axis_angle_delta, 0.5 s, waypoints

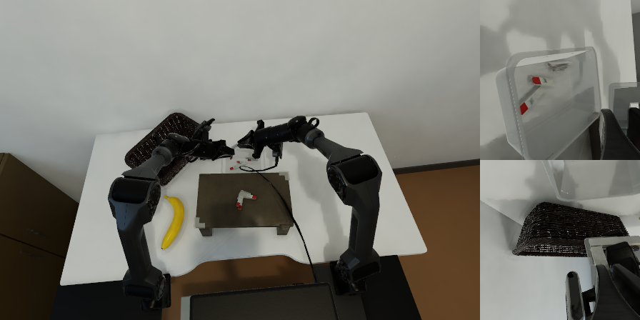R 429 -8 155, 19 79 -58, -98 22 -3, 9. L 417 38 123, 17 -81 -56, -15 -59 80, 14. Camera -108 25 924, 52 -2 -85, -7 -100 -2

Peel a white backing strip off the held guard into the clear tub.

right position: -0.8 -2.2 3.1; rotation: 0.55 -0.61 -0.57 0.2; gripper: 0.0
left position: -0.2 -0.2 0.0; rotation: -0.35 0.21 -0.91 0.2; gripper: 0.0
